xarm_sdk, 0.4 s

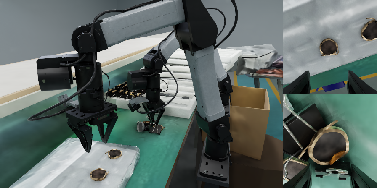R 257 47 19, -2 1 -100, 61 -79 -2, 51. L 275 441 131, -2 0 -100, -34 -94 0, 50. Camera 1 836 411, 34 -88 -32, -93 -36 -1
right.set_servo_cartesian([257.4, 47.4, 19.2, -178.8, 0.4, 37.7])
right.set_gripper_position(439)
left.set_servo_cartesian([275.4, 440.8, 130.7, 179.8, 0.9, -20.0])
left.set_gripper_position(431)

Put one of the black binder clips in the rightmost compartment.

right.set_servo_cartesian([258.4, 43.0, 10.2, -179.9, 1.2, 37.2])
right.set_gripper_position(309)
left.set_servo_cartesian([275.6, 440.7, 130.9, 179.9, 0.8, -20.0])
left.set_gripper_position(423)
